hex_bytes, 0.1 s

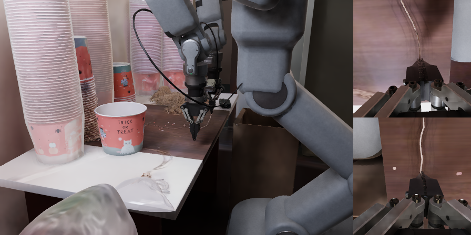R 146 394 1326, -1 100 -1, -95 -1 30, 0. L 60 392 1027, 0 100 0, 96 0 -29, 0. Camera 428, 0 30 95, 100 0 0

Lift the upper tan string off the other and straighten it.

7F17FE8388027F87FBFFF7F080383B800800800FFF
